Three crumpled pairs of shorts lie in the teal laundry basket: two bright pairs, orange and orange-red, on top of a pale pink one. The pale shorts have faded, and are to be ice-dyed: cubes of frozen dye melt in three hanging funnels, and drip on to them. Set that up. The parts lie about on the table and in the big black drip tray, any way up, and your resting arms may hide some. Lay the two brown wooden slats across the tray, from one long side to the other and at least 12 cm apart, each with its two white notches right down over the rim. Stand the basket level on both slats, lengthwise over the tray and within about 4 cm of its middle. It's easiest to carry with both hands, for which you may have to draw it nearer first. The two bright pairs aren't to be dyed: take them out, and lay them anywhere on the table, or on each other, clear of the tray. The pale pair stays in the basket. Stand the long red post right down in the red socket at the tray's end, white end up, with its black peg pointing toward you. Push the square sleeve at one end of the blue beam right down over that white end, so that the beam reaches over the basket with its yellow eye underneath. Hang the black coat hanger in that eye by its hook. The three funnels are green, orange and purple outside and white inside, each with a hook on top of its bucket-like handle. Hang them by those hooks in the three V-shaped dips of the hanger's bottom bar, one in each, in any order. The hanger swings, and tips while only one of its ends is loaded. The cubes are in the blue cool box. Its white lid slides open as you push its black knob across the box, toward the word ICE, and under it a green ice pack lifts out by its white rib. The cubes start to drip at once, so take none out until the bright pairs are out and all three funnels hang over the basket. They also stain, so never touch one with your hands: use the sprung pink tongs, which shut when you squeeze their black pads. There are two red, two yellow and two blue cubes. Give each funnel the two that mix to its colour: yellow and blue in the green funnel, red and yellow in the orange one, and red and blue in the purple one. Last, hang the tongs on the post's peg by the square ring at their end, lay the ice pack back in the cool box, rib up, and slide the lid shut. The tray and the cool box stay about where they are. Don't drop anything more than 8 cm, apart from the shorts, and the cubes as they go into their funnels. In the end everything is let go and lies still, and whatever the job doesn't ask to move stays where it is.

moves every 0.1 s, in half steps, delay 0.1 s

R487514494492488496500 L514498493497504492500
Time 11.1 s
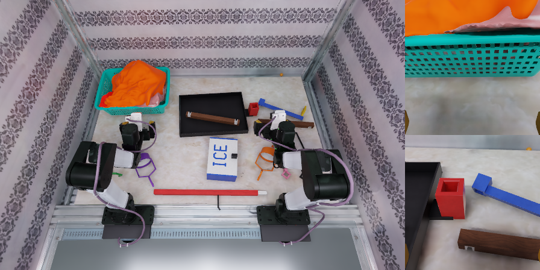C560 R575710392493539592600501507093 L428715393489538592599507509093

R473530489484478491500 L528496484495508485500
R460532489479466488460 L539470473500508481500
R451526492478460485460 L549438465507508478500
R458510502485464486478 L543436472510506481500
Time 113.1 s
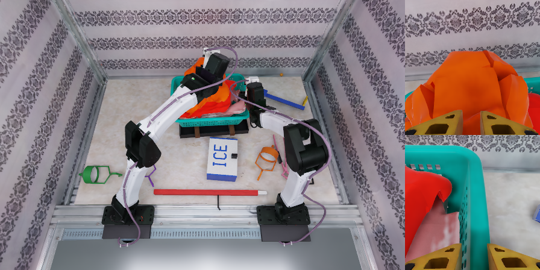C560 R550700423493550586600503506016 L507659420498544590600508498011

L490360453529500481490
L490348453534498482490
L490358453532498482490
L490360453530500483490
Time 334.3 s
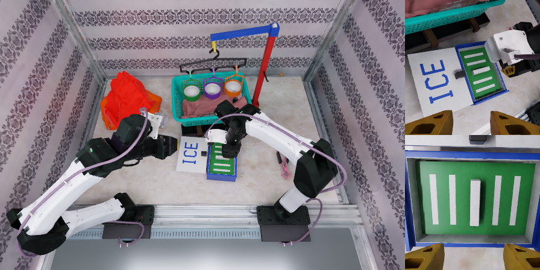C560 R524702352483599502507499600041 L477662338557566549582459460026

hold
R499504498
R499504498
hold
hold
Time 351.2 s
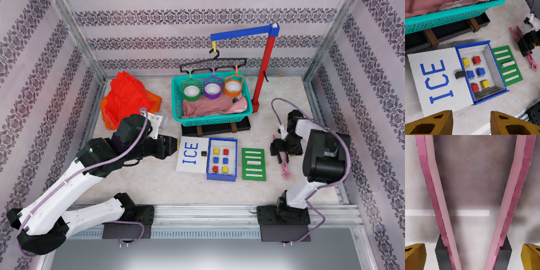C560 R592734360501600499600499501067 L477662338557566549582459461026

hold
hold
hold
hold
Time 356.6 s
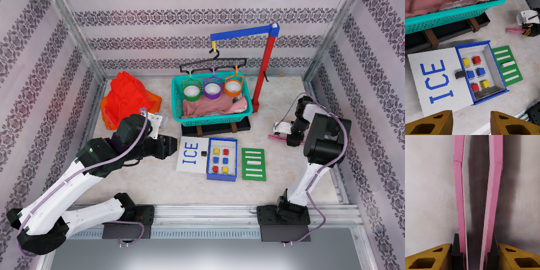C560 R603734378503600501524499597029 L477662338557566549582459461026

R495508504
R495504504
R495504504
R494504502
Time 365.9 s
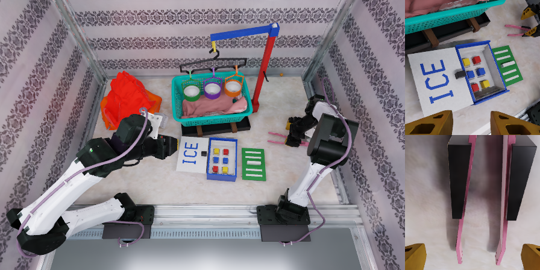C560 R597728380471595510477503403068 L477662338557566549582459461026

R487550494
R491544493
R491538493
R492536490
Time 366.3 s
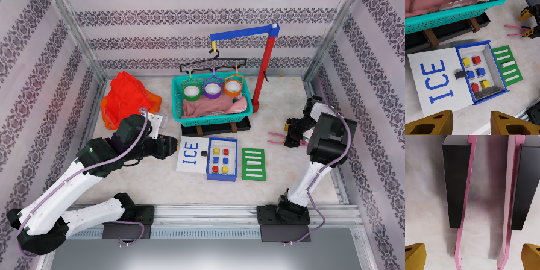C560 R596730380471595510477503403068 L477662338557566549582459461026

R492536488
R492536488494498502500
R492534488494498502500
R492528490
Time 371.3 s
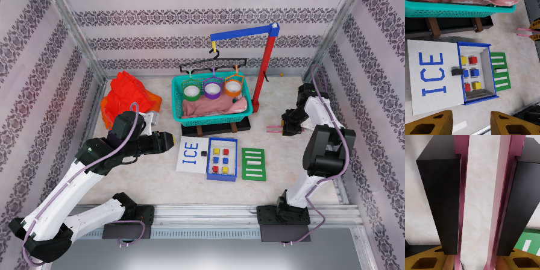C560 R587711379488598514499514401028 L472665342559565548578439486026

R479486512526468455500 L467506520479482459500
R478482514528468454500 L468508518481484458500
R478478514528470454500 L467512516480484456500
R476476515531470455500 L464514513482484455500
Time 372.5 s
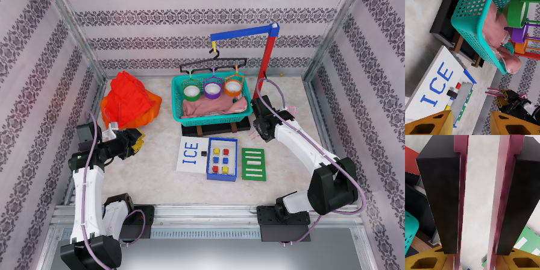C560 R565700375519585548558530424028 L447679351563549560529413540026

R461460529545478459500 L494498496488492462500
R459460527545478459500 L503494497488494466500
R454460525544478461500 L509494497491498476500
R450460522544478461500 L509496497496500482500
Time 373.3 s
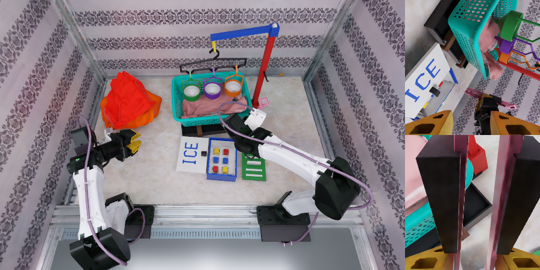C560 R544692374521559578589521460028 L445679352566542562509413549026

R448456485534476465500 L505498496502504493500
R450454478534476465500 L503500497
R453454470535476468500
R456454465536476470500
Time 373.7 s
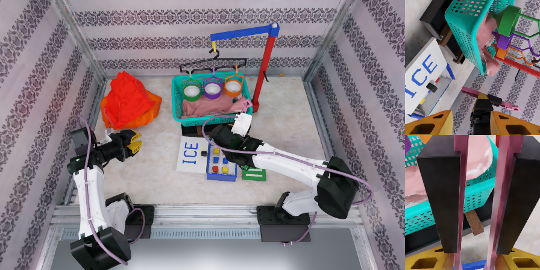C560 R533688368514549586598508480028 L445679351568539561506413549026

R473462478531488480500
R483484487529494486500
R489504493526498489500
R490518491522498490500
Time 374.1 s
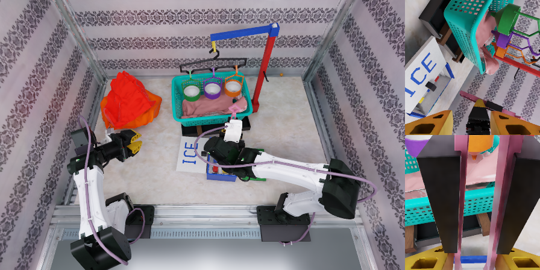C560 R529687364509541591600500490028 L445679351569539561506413549026

R490508495520500495500
R495506504519504500500
R498510507515506501500
R500518506513506500500
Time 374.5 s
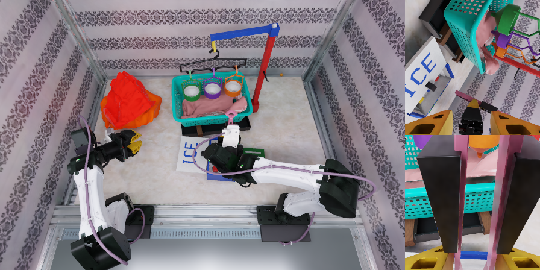C560 R528689362507537593600497494027 L445679351569539561506413549026

R498520507513506500500
R500522506513506500500
R500522506513506500500
R500520506511506500500
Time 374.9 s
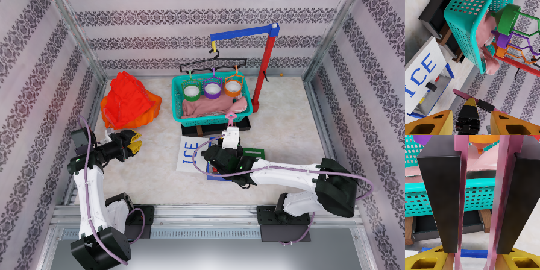C560 R527692362507537593600497494028 L445679351569539561506413548026

R500512506511506500500
R502508506511506500500
R502506506511506500500
R504506505510506499500
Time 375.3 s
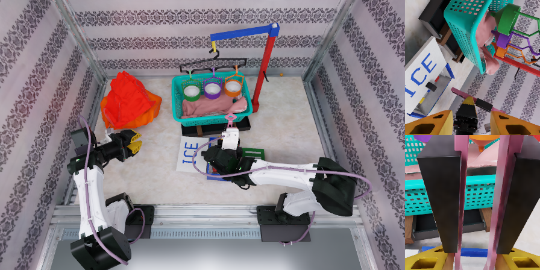C560 R527693363506536593600498494027 L445679351569539561506413548026

R504506505510506499500
R504506505510506499500
R501504504508506499500
R499496504507504502500
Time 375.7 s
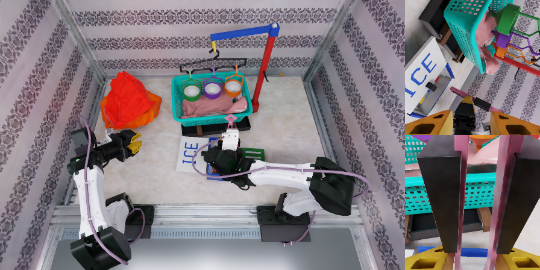C560 R528695363509535593600495493027 L445679351569539561506413548026

R497490503506502504500
R496492501504502505500
hold
hold
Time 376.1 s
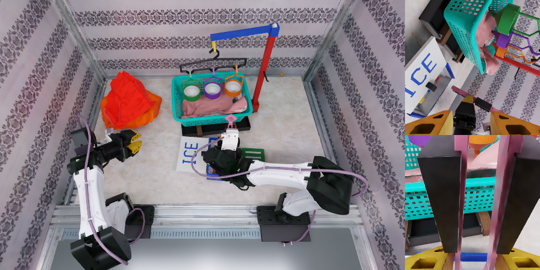C560 R528694363509532594600497491027 L445679351569539561506413548026

hold
hold
R498502501500500500513
R498502501500500500513
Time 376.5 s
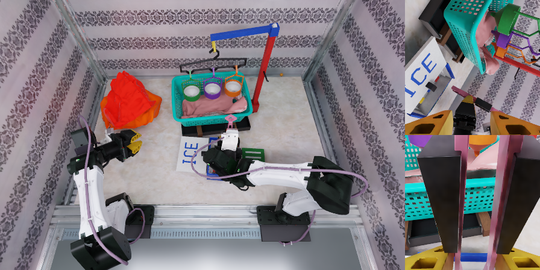C560 R527694363510532594600496491033 L445679351569539561506413548026

R500500500500500500507
hold
hold
hold
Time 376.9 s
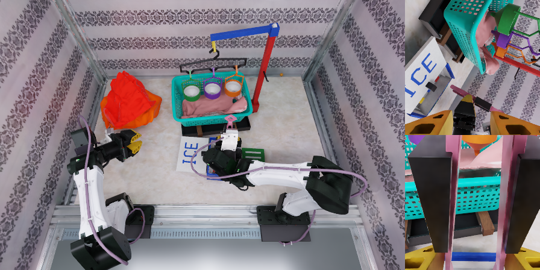C560 R527694363510532594600496491041 L445679351569539561507413548026

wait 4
R498508501
R499520503501500504500
R499532503
R501544502
R501542502
R501540502
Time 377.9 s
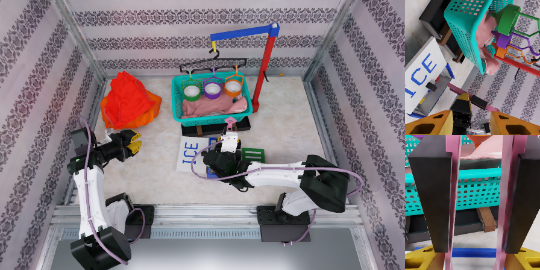C560 R527699363509532594600497491041 L445679351568539561507413548026

R499538503501502502500
R499540503
R501540504
R503540503
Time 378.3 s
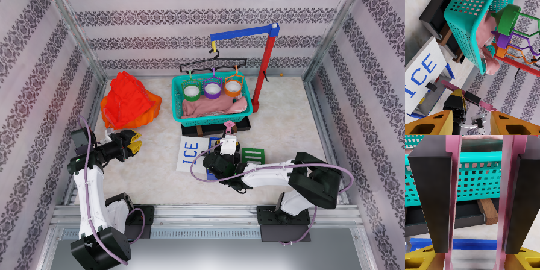C560 R527704363510532594600496491041 L445679351568539561507413548026

R503536503
R501530504
R503524503503504503500
R503516503
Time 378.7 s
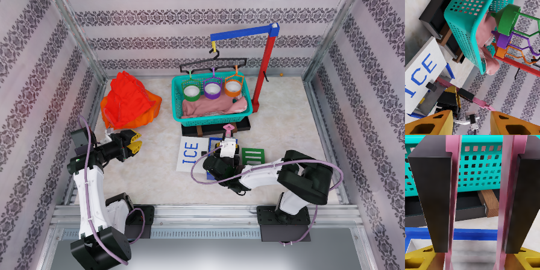C560 R527710363510532594600497491041 L445679351568539561507413548026

R505518502
R507520502
R506524500
R506524500
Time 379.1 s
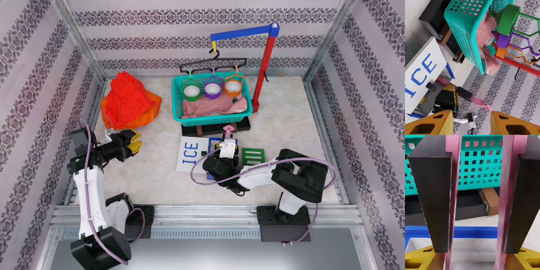C560 R527712363510531595599497490041 L445679351568539561507413548026

R506518500
R506512500
R506510500
R506508500
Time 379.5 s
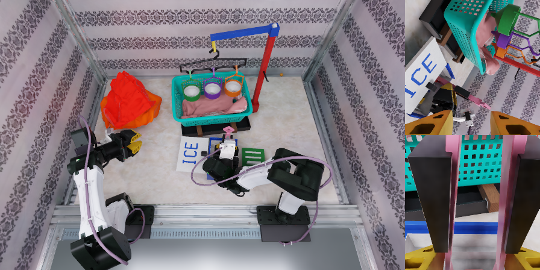C560 R527713364510531595600498490041 L445679351568539561507413548026

R506510500
R506510500
R506508500
R504504501
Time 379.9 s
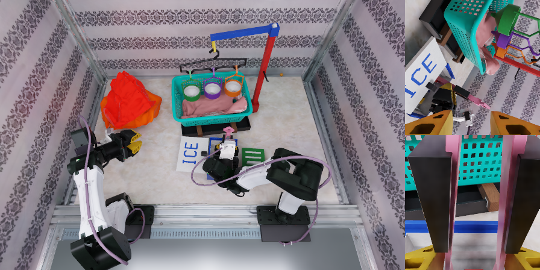C560 R527714363510531595599498490041 L445679351568539561507413548026

R504502501
hold
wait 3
R500500500500500500489
R498500501500500500489
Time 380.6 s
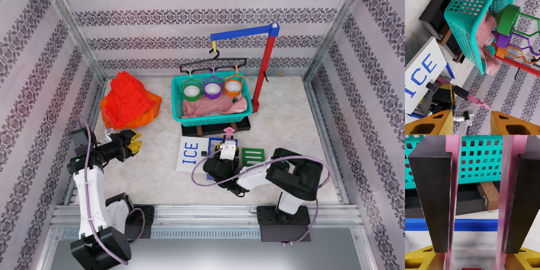C560 R528714363510531595599498490039 L445679351568539561507413548026

R500500500500500500493
hold
hold
hold
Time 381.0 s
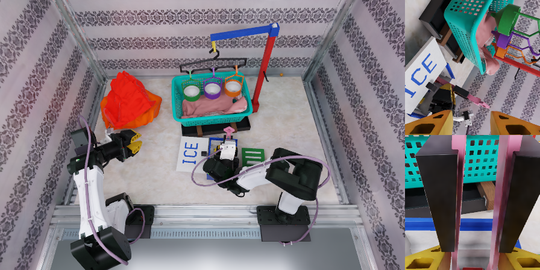C560 R528714363511531595599497490032 L445679351568539561507413548026

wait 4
R500492500
R502486499499500498500
R502478499
R502470499
R502456499
R498448501
R496440501
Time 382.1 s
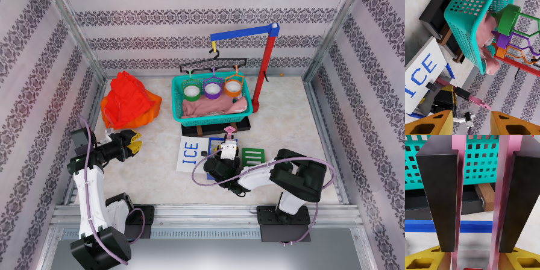C560 R528712363511531594599496490032 L445679351568539561507413548026

R494434502
R496422501501500502500
R498414501
R498410501
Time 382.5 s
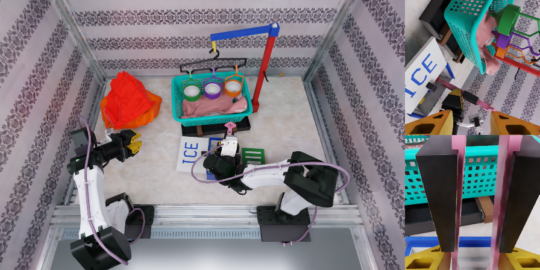C560 R528703363510530595599499490032 L445679351568539561507413548026

R500410500
R504438499
R507462495498500494500
R507480495498500494500
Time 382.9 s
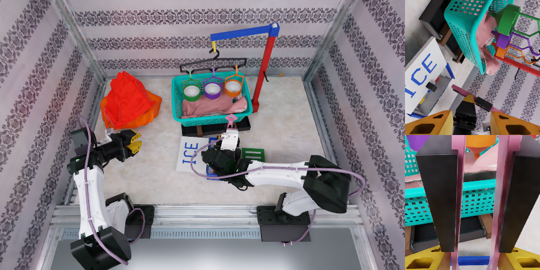C560 R527694364510530595599499489032 L445679351568539561507413548026

R503482497
R502478499
R500478500
R498478501
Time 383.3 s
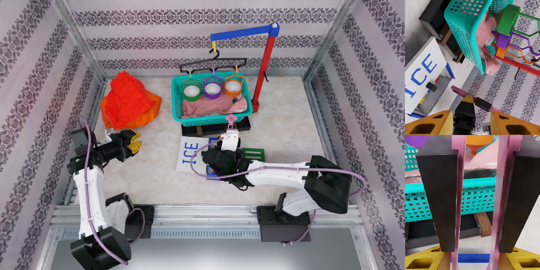C560 R528694363511531594599496489032 L445679351568539561507413548026

R498480501
R498490501
hold
hold
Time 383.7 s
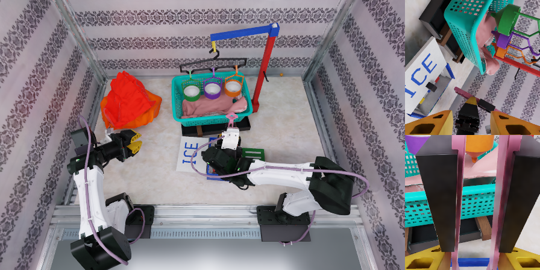C560 R528691363511530595599498489032 L445679351568539561507413548026

hold
R498500501500500500509
R498500501500500500509
R498500501500500500505
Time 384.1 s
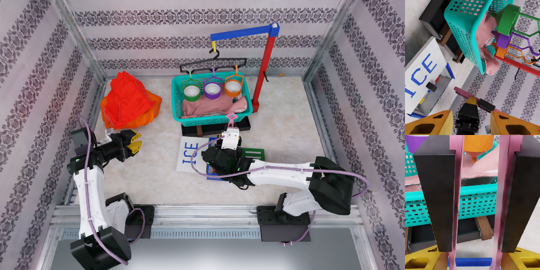C560 R528691363511530595599498489041 L445679351568539561507413548026

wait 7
R500512500
R498522501501500502500
R498534501
R500546500
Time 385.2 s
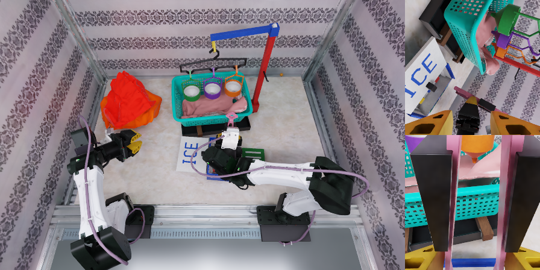C560 R527691364511530595599499489041 L445679351568539561507413548026

R504556499499502498500
R505558496
R503554497
R505554496
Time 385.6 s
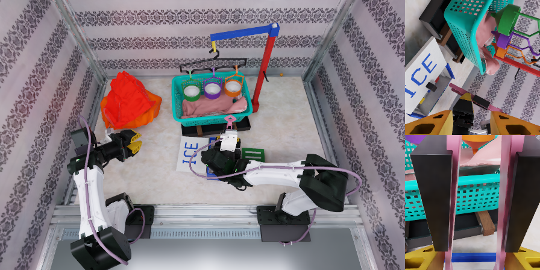C560 R527697364512530595599497489041 L445679351568539561507413548026

R505554496
R503552497
R503552497503502503500
R503550497
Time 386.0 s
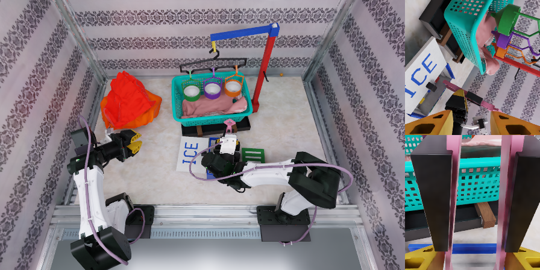C560 R527704364512530594599496488041 L445679351568539561507413548026

R504540494
R506536494
R507532495
R509538495
